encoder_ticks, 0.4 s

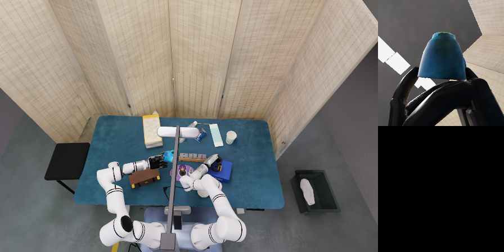R joints 86 -120 17 -45 28 92 -105, 439 -270 74, -16 -48 -86, 95 -30 -1, 38, tips -24 99 117, -42 129 139, -43 79 93, -54 79 74, -68 84 61. L joints -69 -89 36 -51 91 86 -172, 413 77 289, 26 -53 81, 49 -65 -58, 60, tips 35 83 128, 53 137 138, 49 78 87, 63 78 74, 72 83 55. Camera -123 -33 1402, 56 -2 -83, 0 -100 2
3022,684,2239,1532,2368,3098,848,38,-24,99,117,-42,129,139,-43,79,93,-54,79,74,-68,84,61,1259,1041,2463,1468,3086,3031,88,60,35,83,128,53,137,138,49,78,87,63,78,74,72,83,55

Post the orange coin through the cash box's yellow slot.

3026,743,2252,1432,2379,3145,851,45,-24,100,116,-42,129,139,-43,79,93,-54,79,74,-68,84,61,1251,1040,2455,1438,3068,3010,188,48,35,83,128,53,137,138,49,78,87,63,78,74,72,83,55
